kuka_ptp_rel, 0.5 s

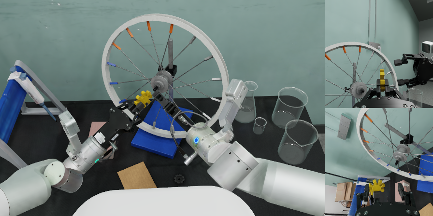R joints 69 38 -84 -112 127 -29 -32, 532 41 313, 83 53 -20, 13 -52 -84, 65. L joints -59 50 96 -83 -84 -53 -18, 542 114 294, 61 -68 40, -75 -66 2, 9. Camera -8 4 890, 67 6 -74, 5 -100 -3

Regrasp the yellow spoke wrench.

R: PTP_REL {A1 -3.58, A2 -0.17, A3 0.74, A4 0.33, A5 0.22, A6 -1.49, A7 6.03}
R: GRIP(65.7)
L: PTP_REL {A1 2.78, A2 0.06, A3 -4.05, A4 0.05, A5 1.65, A6 1.51, A7 -0.36}
L: GRIP(0.0)
